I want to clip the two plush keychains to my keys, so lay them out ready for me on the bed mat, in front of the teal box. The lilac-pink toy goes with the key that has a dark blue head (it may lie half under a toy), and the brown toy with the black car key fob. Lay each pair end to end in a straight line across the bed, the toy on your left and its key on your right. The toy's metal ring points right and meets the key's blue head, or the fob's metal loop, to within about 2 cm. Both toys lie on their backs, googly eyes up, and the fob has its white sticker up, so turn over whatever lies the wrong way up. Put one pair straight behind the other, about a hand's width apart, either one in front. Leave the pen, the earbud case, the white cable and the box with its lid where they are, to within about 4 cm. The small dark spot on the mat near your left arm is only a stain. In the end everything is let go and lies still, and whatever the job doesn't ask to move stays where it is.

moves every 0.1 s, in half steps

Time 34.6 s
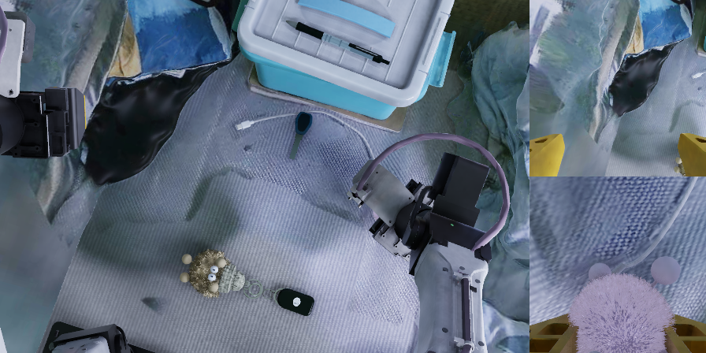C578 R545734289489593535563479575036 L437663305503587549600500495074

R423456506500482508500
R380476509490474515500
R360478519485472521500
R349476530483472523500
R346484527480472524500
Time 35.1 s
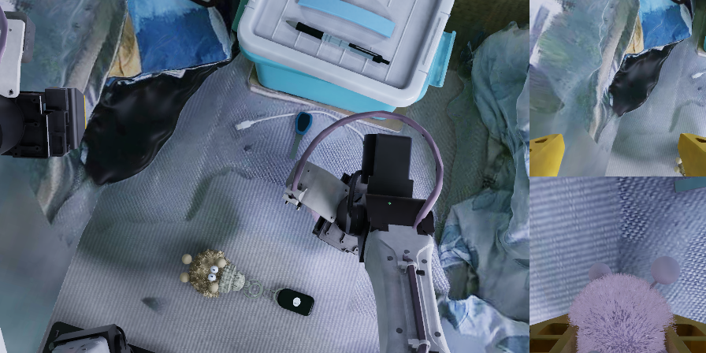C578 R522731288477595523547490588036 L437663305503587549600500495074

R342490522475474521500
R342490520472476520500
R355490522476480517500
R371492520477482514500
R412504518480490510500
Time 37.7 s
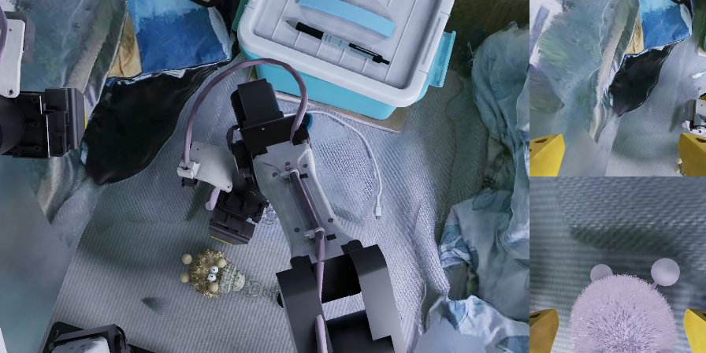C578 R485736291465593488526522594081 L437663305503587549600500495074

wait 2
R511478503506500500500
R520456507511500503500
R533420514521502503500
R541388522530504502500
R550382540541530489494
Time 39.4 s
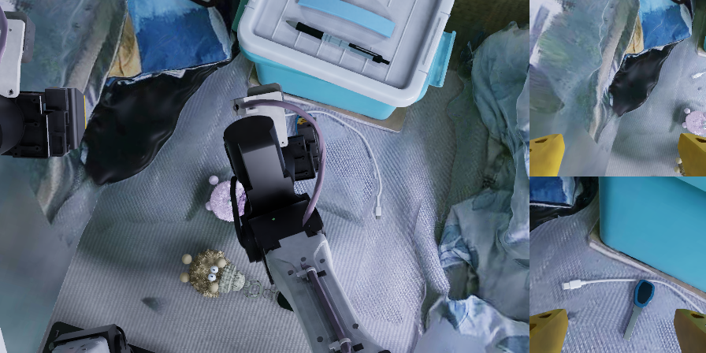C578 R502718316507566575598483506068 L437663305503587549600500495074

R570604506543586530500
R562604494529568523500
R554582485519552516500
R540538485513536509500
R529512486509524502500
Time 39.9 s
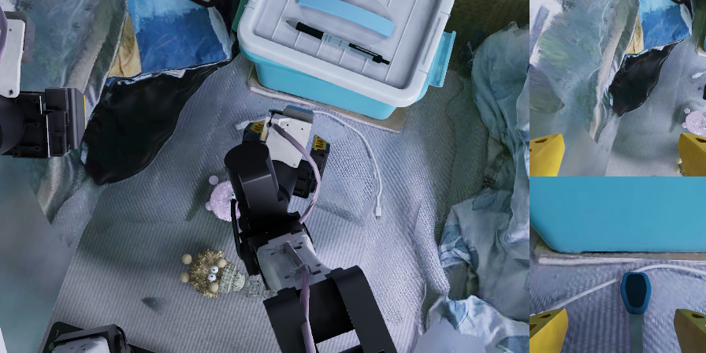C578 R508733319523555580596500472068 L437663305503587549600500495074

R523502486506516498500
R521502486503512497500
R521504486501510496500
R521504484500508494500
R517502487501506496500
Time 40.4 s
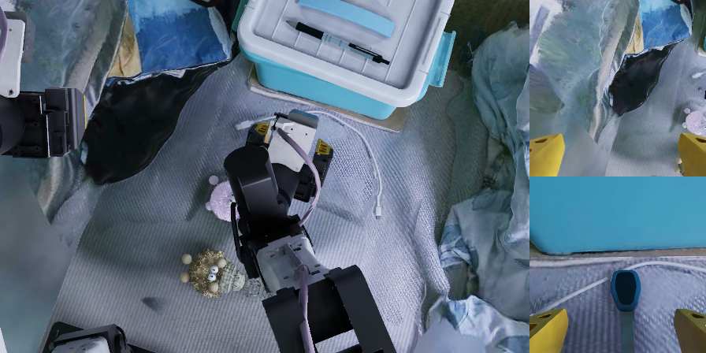C578 R510734317527553580595500468068 L437663305503587549600500495074

R511500493
R506496498
R502496501
R501496502
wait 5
R503504512500498500493
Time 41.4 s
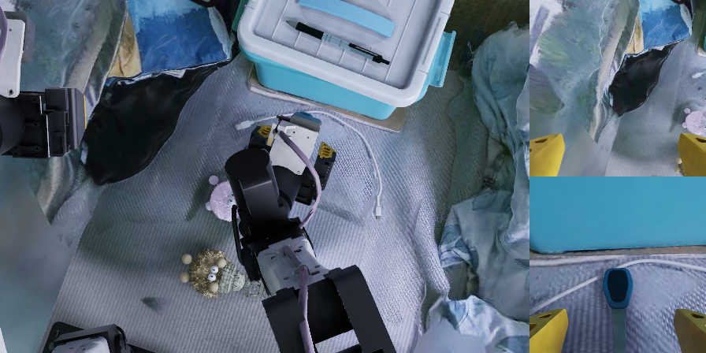C578 R511734317529553580594499467067 L437663305503587549600500495074

R506510523500498500493
R505518536498494499488
R506528546496492499491
R503520549498490501490
R497516544498490501494
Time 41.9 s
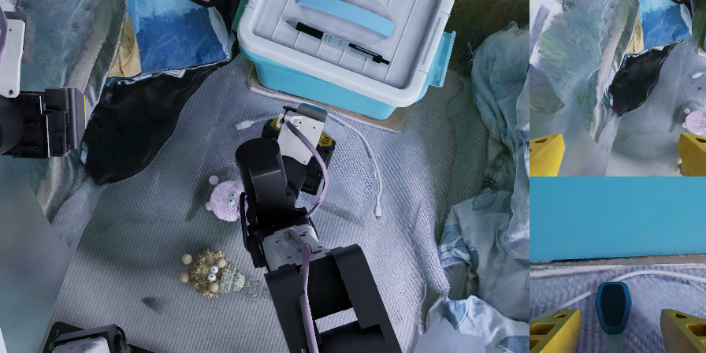C578 R513737322529553580594499467049 L437663305503587549600500495074

R492510531498490501500
R490506523500492500500
R491502519500492500500
R492502517
R494500516500494500493
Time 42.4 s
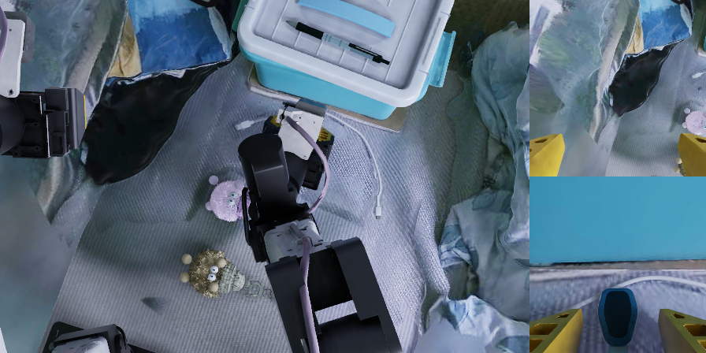C578 R513738323527553580595499469046 L437663305503587549600500495074

R494500516500496500493
R495500512500496500486
R496502507500498500486
R499502502500498500486
R501502502500500500486
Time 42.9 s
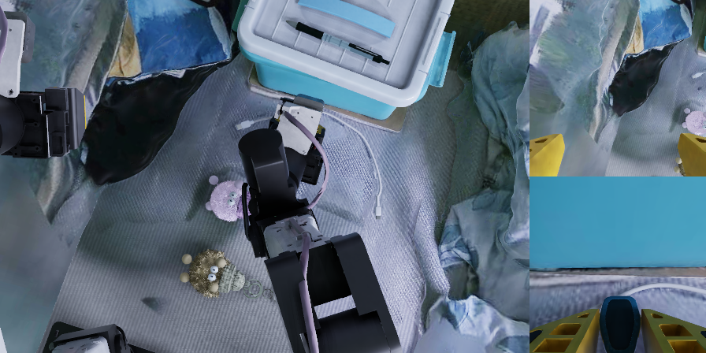C578 R512738325525553581596499471025 L437663305503587549600500495074

R501500502500500500486
R500500500500500500486
R500500500500500500493
R500500500500500500493
R500500500500500500493
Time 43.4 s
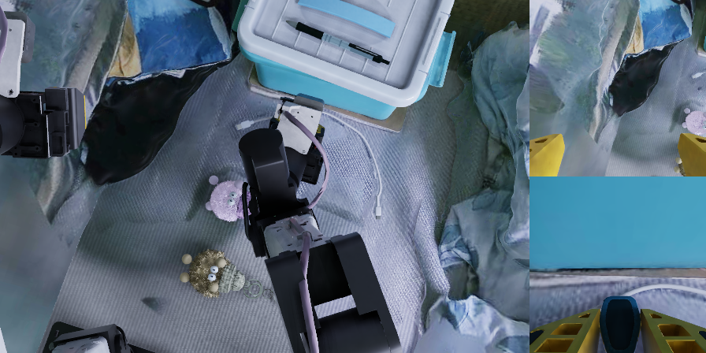C578 R512738325525553581596499471024 L437663305503587549600500495074

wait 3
R496482486502500501490
R493466473
R491456457492486494490
R491446444482472488490
R484450442466446482490
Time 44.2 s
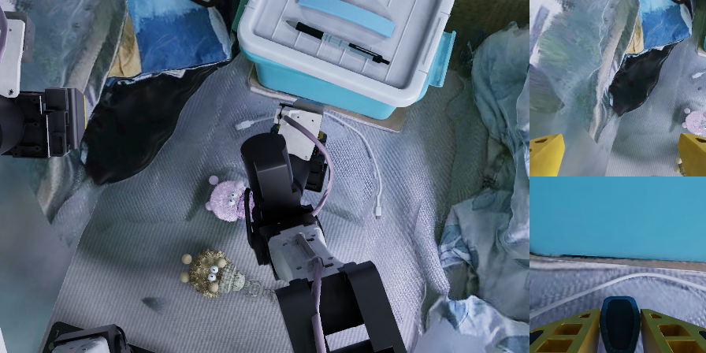C578 R512734319522560577597493479024 L437663305503587549600500495074

R481462439454424477490
R481474437454408481490
R472474441460396488490
R461470448471388501490
R455466450481382513490
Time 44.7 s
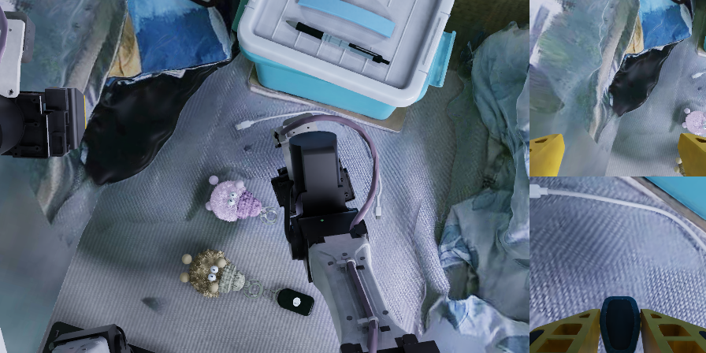C578 R514733304492585552593487535024 L437663305503587549600500495074

R454466446494382524490
R451466443505384536490
R451466441523390548490
R450468439536396557490
R452480436545410560490
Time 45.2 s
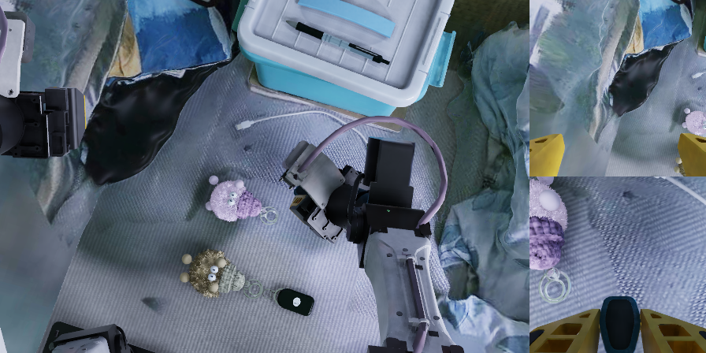C578 R512731294447577535557502582024 L437663305503587549600500495074

R452496428548422562490
R454508438535446553490
R460514453525464541490
R467518470512478528490
R477524475499488521490
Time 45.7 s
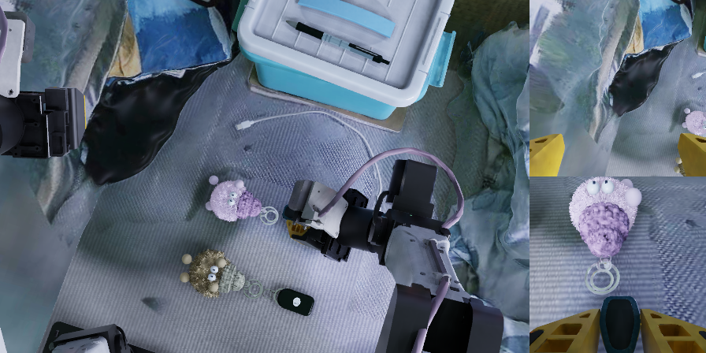C578 R508736287423557527532499595024 L437663305503587549600500495074

R482516478496492516490
R487504483499496513490
R489494489501498510490
R489496489498498509490
R488496487498498509490
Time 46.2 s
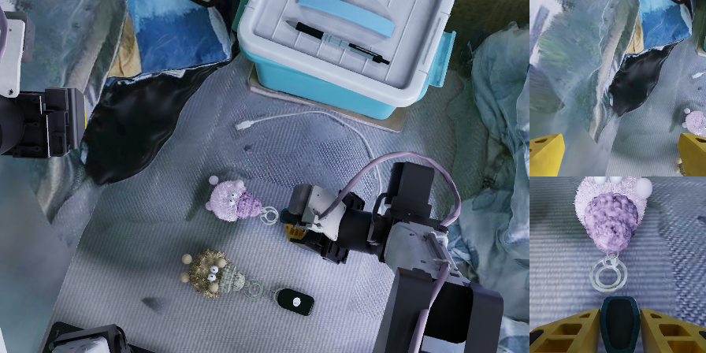C578 R507738287421555525530500595024 L437663305503587549600500495074

R490496486498498509490
R490496486498500507490
R493498488497500505490
R495500491
hold
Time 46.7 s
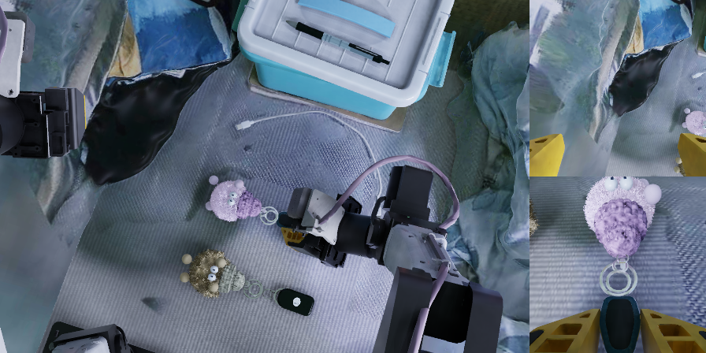C578 R506738285419553525530501595024 L437663305503587549600500495074

hold
hold
hold
hold
R501498502500500500540
R501498502500500500540
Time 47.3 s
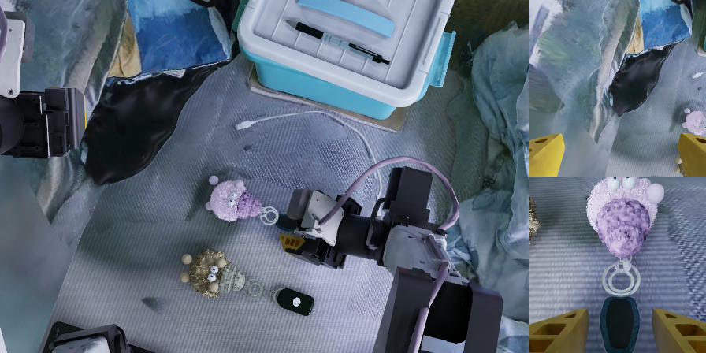C578 R506738285419553524530502595051 L437663305503587549600500495074

R501498502500500500527
R501498502500500500506
hold
hold
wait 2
R510478499506500498500
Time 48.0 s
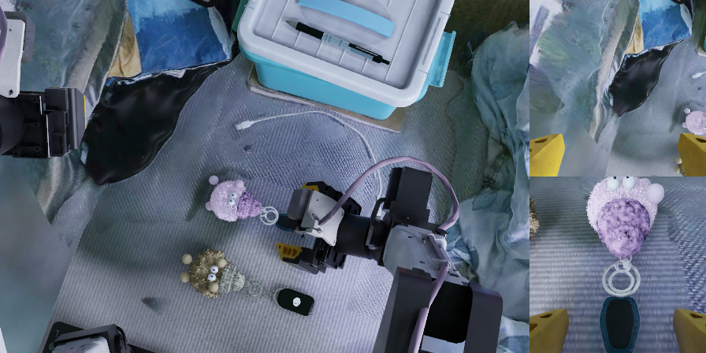C578 R506738284418553524530502595067 L437663305503587549600500495074

R520460497512500497500
R543428497510508491500
R557410495508514483500
R574394499493532473500
R586390498476546465500
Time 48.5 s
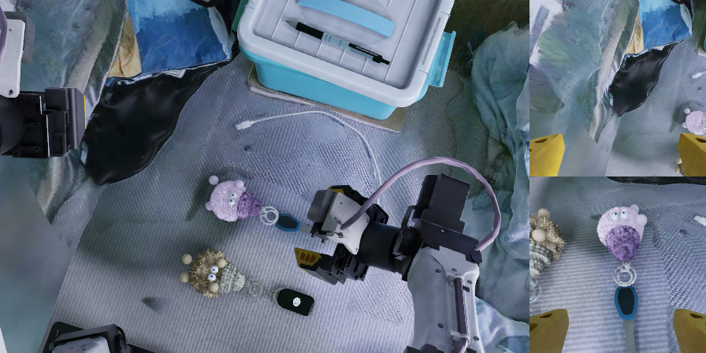C578 R514720280424558531541504591067 L437663305503587549600500495074

R597392492461562463500
R603396491455574462500
R607400488455584464500
R610400485456592468500
R611398481461600471500
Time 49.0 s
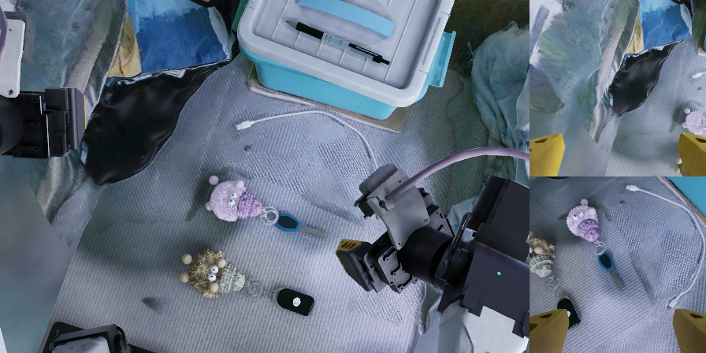C578 R530695277454578542578513561067 L437663305503587549600500495074

R613396480464604472500
R614394478470610475500
R616392477477612475500
R605404476484606479500
R598414478490598480500
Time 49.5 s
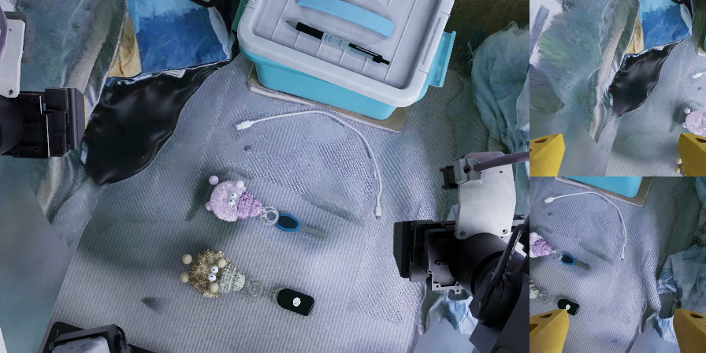C578 R547672273492588547600507502067 L437663305503587549600500495074

R580444481492578486500
R567462486493562488500
R549484489492540492500
R536494495494526491500
R528500495494516493500
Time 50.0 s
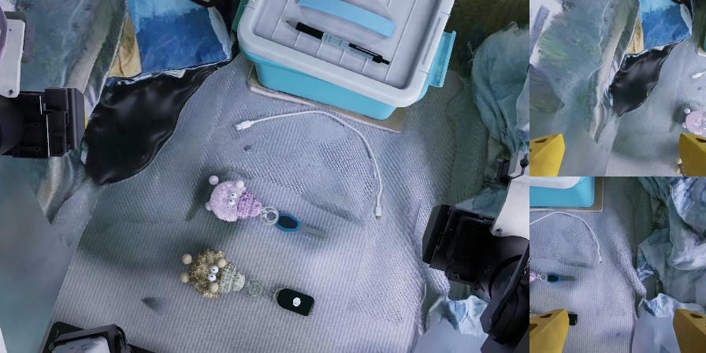C578 R553665271508589545597505475067 L437663305503587549600500495074

R524500498494512493500
R522500498496508493500
R520500499496508493500
R516500498496506493500
R512498499498504494500
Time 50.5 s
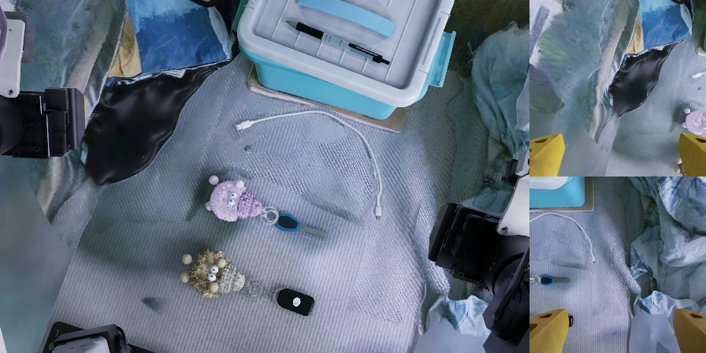C578 R556665271512589543596502471067 L437663305503587549600500495074

R506498500
hold
hold
hold
hold
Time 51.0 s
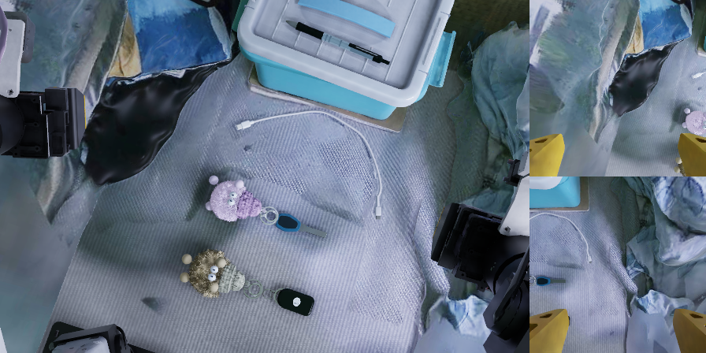C578 R556665271513589543595500470067 L437663305503587549600500495074

hold
hold
hold
hold
hold
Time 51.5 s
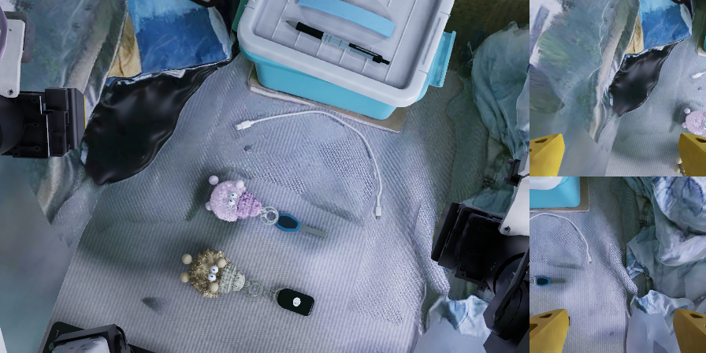C578 R556665271513589543595500470067 L437663305503587549600500495074

hold
hold
hold
hold
hold
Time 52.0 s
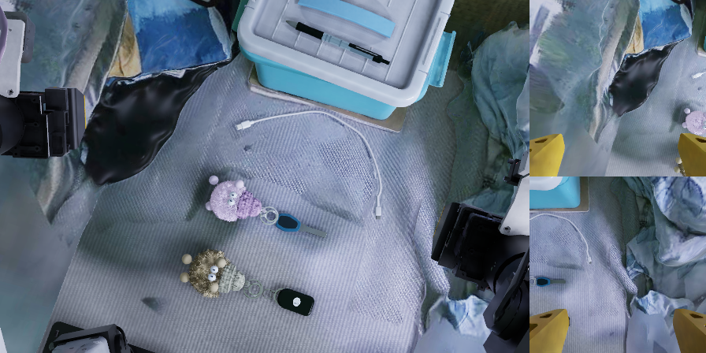C578 R556665271513589543595500470067 L437663305503587549600500495074

done
